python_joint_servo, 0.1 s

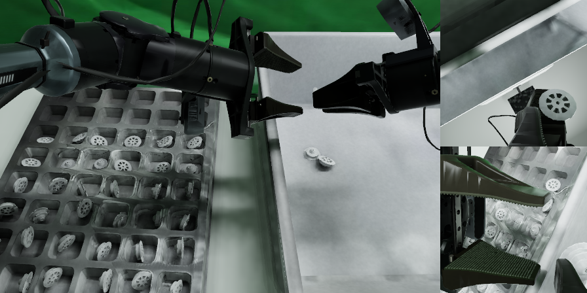R joints 5 103 -73 68 56 -51, 408 -98 174, 29 79 -55, 44 -61 -65, 19. L joints -25 115 -86 -80 45 -44, 416 -50 185, 24 -88 -41, 87 1 49, 53. Camera 29 33 509, 66 1 -75, 2 -100 1
right.servo_j([0.087, 1.797, -1.271, 1.187, 0.980, -0.891])
right.gripper.move(0.019)
left.servo_j([-0.431, 2.007, -1.502, -1.389, 0.780, -0.768])
left.gripper.move(0.053)

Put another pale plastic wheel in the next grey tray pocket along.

right.servo_j([0.095, 1.793, -1.285, 1.215, 0.977, -0.860])
right.gripper.move(0.004)
left.servo_j([-0.450, 2.035, -1.537, -1.397, 0.773, -0.762])
left.gripper.move(0.054)
